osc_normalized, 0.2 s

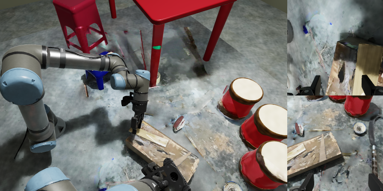R 378 -358 433, 51 2 -86, 2 -100 -1, 88. L 428 -25 157, -40 -46 -79, 62 50 -61, 68. Camera 260 -400 1034, 29 51 -81, 87 -49 0

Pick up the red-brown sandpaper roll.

[0.000, 0.000, 0.000, 0.000, 0.000, 0.000, -1.00, -0.016, -0.007, 0.022, -0.083, 0.085, 0.019, -0.55]
